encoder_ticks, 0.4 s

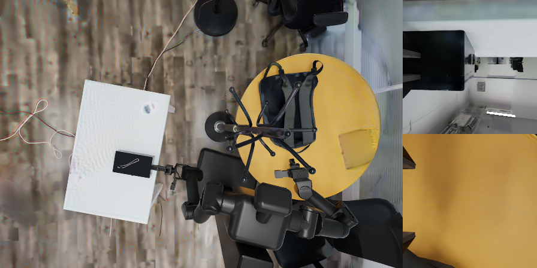R joints 8 -66 47 -143 65 44 88, 211 -268 129, 7 -16 -98, 92 40 0, 76. L joints 38 3 19 -91 168 -50 -66, -27 587 55, -9 100 1, -1 -1 100, 22. Camera 316 385 1746, -3 -3 -100, 26 -97 2
2136,1292,2581,424,2790,2552,3047,76,2481,2085,2262,1017,3959,1476,1293,22

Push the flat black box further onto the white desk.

2136,1292,2581,424,2790,2552,3047,76,2528,2054,2172,911,4035,1408,1167,68
